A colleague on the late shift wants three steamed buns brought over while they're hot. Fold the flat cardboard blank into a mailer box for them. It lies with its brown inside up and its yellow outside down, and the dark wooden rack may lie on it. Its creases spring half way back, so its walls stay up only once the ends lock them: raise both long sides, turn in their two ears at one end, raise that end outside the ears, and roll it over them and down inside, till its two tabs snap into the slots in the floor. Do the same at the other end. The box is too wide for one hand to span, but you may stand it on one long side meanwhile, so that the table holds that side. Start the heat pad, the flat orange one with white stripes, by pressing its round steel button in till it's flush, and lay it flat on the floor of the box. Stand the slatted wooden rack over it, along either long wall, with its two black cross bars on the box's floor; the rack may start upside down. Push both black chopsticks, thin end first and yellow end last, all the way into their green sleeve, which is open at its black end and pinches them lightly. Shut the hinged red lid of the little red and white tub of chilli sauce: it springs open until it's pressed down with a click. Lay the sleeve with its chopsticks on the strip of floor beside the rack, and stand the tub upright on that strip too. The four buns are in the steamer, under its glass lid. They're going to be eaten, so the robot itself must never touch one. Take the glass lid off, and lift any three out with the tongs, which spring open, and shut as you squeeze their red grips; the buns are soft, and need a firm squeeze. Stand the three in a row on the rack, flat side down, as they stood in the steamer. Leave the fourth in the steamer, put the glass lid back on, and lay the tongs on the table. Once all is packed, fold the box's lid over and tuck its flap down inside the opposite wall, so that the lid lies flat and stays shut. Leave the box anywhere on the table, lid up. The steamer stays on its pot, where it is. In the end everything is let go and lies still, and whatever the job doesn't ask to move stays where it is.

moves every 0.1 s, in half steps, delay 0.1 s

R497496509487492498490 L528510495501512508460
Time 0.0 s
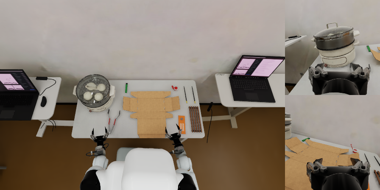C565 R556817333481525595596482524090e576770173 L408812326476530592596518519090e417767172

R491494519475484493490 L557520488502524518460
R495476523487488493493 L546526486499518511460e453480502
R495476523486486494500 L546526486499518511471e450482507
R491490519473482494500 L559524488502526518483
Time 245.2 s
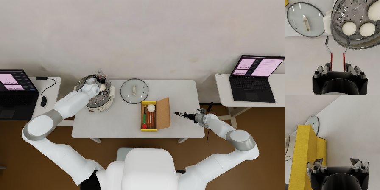C565 R573826357443571541577564497089e621697274 L420761412504570571400501504045e381671287

L433500521501492502500
L455498516
L472512511
L481526506
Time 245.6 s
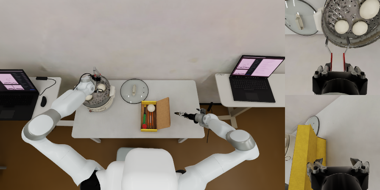C565 R573826357443571541577564497089e621697274 L410761416501570572400501501045e380671287

L484530503
L487522504
L489516504
L490514501
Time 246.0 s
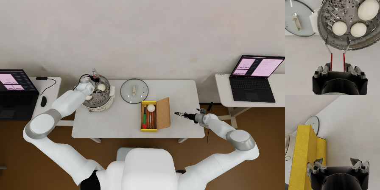C565 R573826357443571541577564497089e621697274 L408766417501570571400501501045e380673288

L492514502
L492514502
L490514503
L492510502
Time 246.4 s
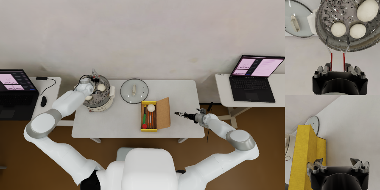C565 R573826357443571541577564497089e621697274 L406769417501570571400501501045e380675289

L496506501
hold
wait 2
L493524498
L489546497
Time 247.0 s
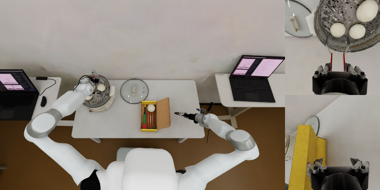C565 R573826357443571541577564497089e621697274 L406770418501570572400501501045e380675289

L489540493
L495532497
L501530502
L504536499
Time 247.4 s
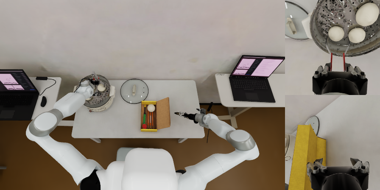C565 R573826357443571541577564497089e621697274 L404778417501570571400501500045e380678291

L504518501
L503512501
L503512503
L504516501
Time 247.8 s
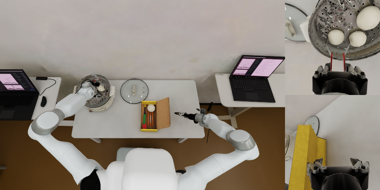C565 R573826357443571541577564497089e621697274 L403782417500570571400500500045e380680293

L504512501
L505512503e509498510
L505512503e512498511
L500514500
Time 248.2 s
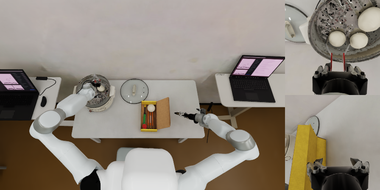C565 R573826357443571541577564497089e621697274 L404785417501570571400501501045e381681294

L497508499499498498471
L500502500499498498471
L500500500500500500477
L502500499500500500477
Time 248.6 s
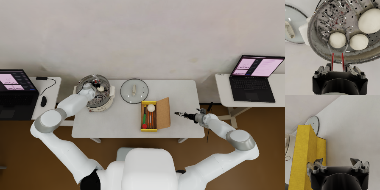C565 R573826357443571541577564497089e621697274 L404787417501570571400501500039e381681295

L502500499500500500477
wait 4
L502454499
L500408500
L500378506
L503384501
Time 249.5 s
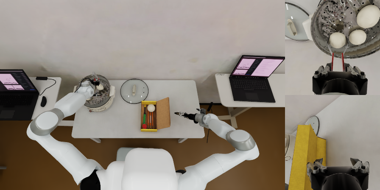C565 R573826357443571541577564497089e621697274 L404775417501571571400501500039e381676291

L534412483502506499490e513442467
L564434469502512499490e516446470
L576476461499516503490
L568496464500514500490
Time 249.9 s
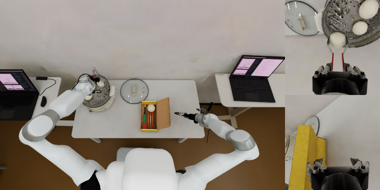C565 R573826357443571541577564497089e621697274 L413759413505570572400501505039e382667285

L566506464500514500490
L541502479500508500490
L544500480500508500490e512484498
L557498474500512500490e516480499
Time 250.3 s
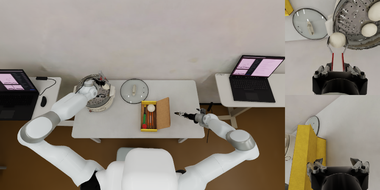C565 R573826357443571541577564497089e621697274 L424760407510570571401501513039e383664283

L569504466498514501490
L538504480501508502490
L541502479501510502490
L555500474500512500490
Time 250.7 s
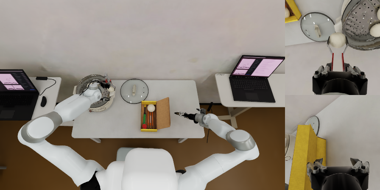C565 R573826357443571541577564497089e621697274 L434760402515570570402501520039e385662283

L571500467500514500490
L544498480500508500490
L544500480500508500490
L553500475502512499490
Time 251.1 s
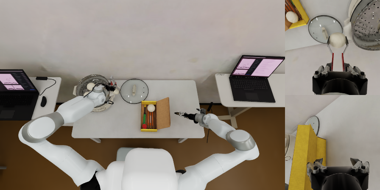C565 R573826357443571541577564497089e621697274 L444761397520570568404501527039e387660284

L571502465500516500490
L543502478500508500490e522484504
L544500480500508500490e525482505
L552502473501512502490
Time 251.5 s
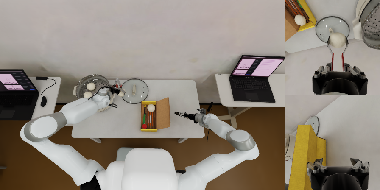C565 R573826357443571541577564497089e621697274 L455761392525570567406501534039e390659285

L567504466500514500490
L543502478500510500490
L541504479500508500490
L554504472500512500490
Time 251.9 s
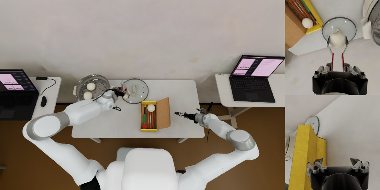C565 R573826357443571541577564497089e621697274 L465762387530570565409501540039e393657286

L570506463500514500490
L543504478500508500490e525488507
L543504478498510501490e528486508
L553502475500512500490
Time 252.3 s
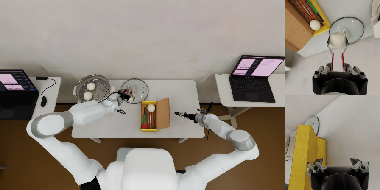C565 R573826357443571541577564497089e621697274 L475763381534570563412501547039e397655288

L567502466500514500490
L543504476500508500490
L540508479500508500490
L552514473500512500490
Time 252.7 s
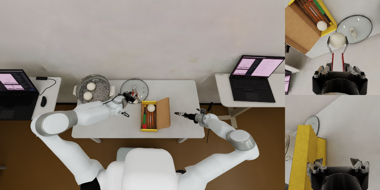C565 R573826357443571541577564497089e621697274 L485763376539570560415501553039e402654290

L568516464500514500490
L541510479500508500490e531494511
L533524483498508501490e529502518
L536542482500512500490
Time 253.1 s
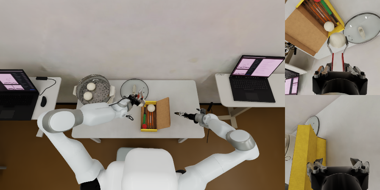C565 R573826357443571541577564497089e621697274 L495766371543570557419501559039e408655294

L545554477500514500490
L543556478498512501490
L540558481500510500490
L535560485500510500490
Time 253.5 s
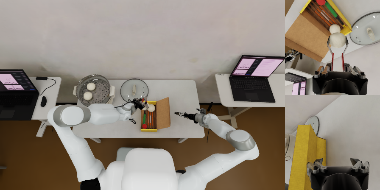C565 R573826357443571541577564497089e621697274 L504777366548570553425501566039e413659301

L520538490500506500490
L521536493e503540529
L529550491e510554539
L536558480
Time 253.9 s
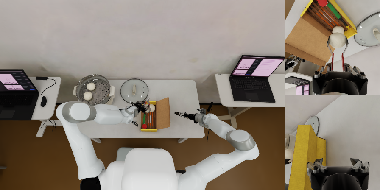C565 R573826357443571541577564497089e621697274 L509786364549570552427501568039e417666307

L524534490
L519528494
L518526498e494544521
L518528492e488548521
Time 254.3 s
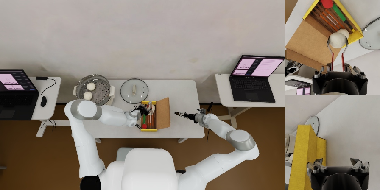C565 R573826357443571541577564497089e621697274 L514794361550570552427501569039e421674313

L515522495
L514516498
L510512499
L508510499e484532509
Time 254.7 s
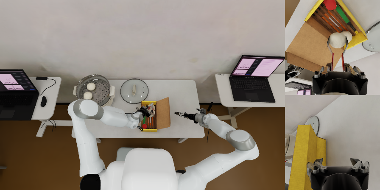C565 R573826357443571541577564497089e621697274 L516799360550570552427501568039e421681316

L508510499e478538509
L508512499
L511510501
L507506502
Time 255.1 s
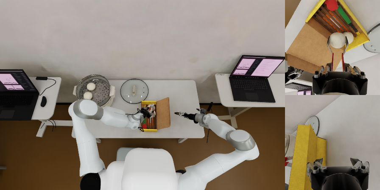C565 R573826357443571541577564497089e621697274 L518802359550570552427501568039e419686318

L503500503e492512501
L501498504e490510501
hold
hold
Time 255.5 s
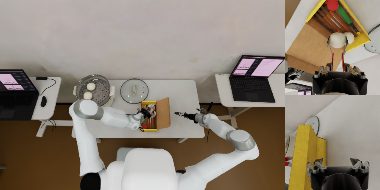C565 R573826357443571541577564497089e621697274 L518802359550570552427501569039e419688318

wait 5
L499530503
L499554504499498503490
L496558501
L499544503e499546511
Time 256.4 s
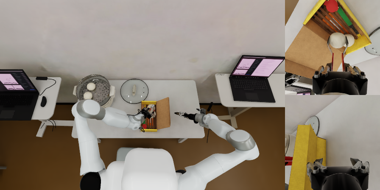C565 R573826357443571541577564497089e621697274 L519808360549570552427501568039e420692320

L498538501e490548507
L497532499
L502514499
L501512502
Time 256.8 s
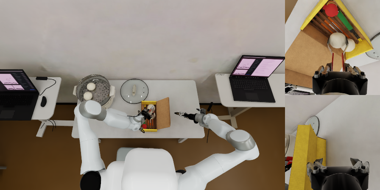C565 R573826357443571541577564497089e621697274 L518815360548571552427501568039e420700321

L502516499e488530502
L499518498e485534500
L499516498
L500514500
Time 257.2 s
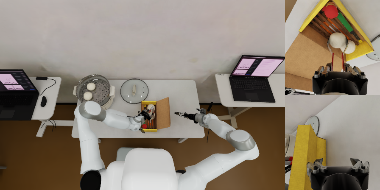C565 R573826357443571541577564497089e621697274 L518818360548571552427501568039e418704321

L500514500
L502510499e491522499
L499506498500500500514e487522498
hold
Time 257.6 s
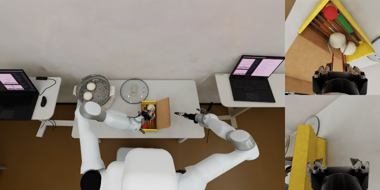C565 R573826357443571541577564497089e621697274 L518820360548570552427500568040e417707321

hold
L501500497500500500491
L501502497500500500488
L501502497500500500491
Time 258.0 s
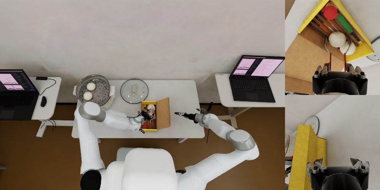C565 R573826357443571541577564497089e621697274 L518820360548570552426500568048e417708321

hold
hold
hold
L502452499500500500507
L502404499
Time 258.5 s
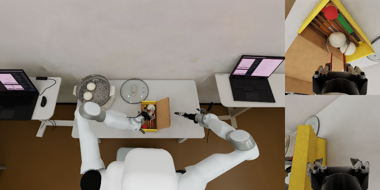C565 R573826357443571541577564497089e621697274 L518819360548571552426500568044e416706321

L506376505
L502382499
L499384498502498499500e483412472
L500384500502496499500e488410468
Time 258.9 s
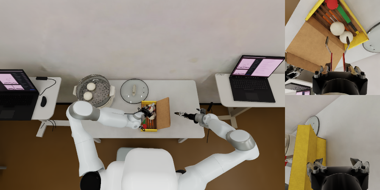C565 R573826357443571541577564497089e621697274 L518797360548571552426501567044e410692317

L487388504502492499500
L471390509502486499500
L444410516500484500500
L426426519502486499500e448442441
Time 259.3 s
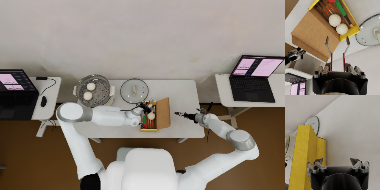C565 R573826357443571541577564497089e621697274 L514775361543571556421501561044e405678309

L419458521502486499500e452456448
L425482515500490500500
L426496513498490501500
L455496510500494500500
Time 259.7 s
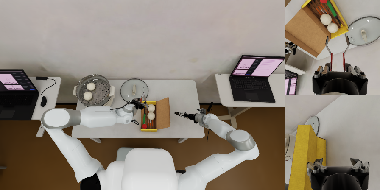C565 R573826357443571541577564497089e621697274 L498767366539570560415501553044e395671300

L457496509500494500500
L441498512498492501500e473488469
L426496517500490500500e467486462
L453498511500492500500
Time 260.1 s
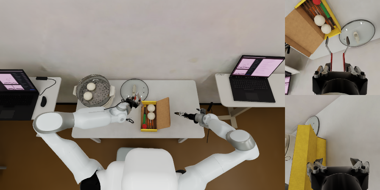C565 R573826357443571541577564497089e621697274 L488766368535570562413501549044e389670294

L455498510500492500500
L439496513500492500500
L424496518498490501500
L455498510498492501500
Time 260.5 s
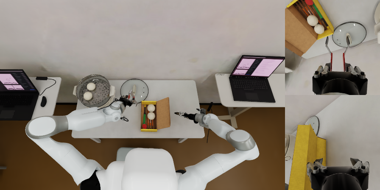C565 R573826357443571541577564497089e621697274 L476766371532570564410500544044e383670289

L454496514500492500500e486492477
L438496517500490500500
L423494522502488499500
L454496513502494499500
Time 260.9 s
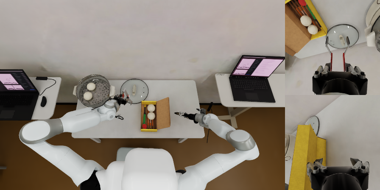C565 R573826357443571541577564497089e621697274 L465765374528570566408500538044e378670283

L452498513500492500500
L438496515500490500500
L425494522499488498500e478498465
L454496513499494498500e491492478
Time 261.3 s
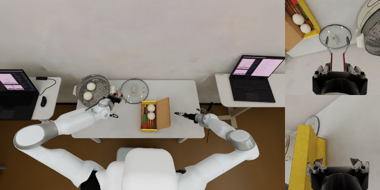C565 R573826357443571541577564497089e621697274 L454764377524570567406500533044e373672278

L450496514500492500500
L436496516500490500500
L423494522500488500500
L452496513500492500500
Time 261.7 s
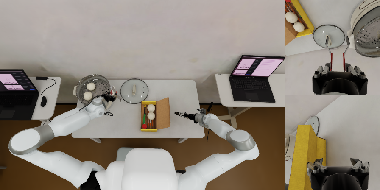C565 R573826357443571541577564497089e621697274 L443764380520570568404501528044e370672273

L454496513500492500500
L438496515500492500500
L423494522500488500500
L450496514500492500500e498494486
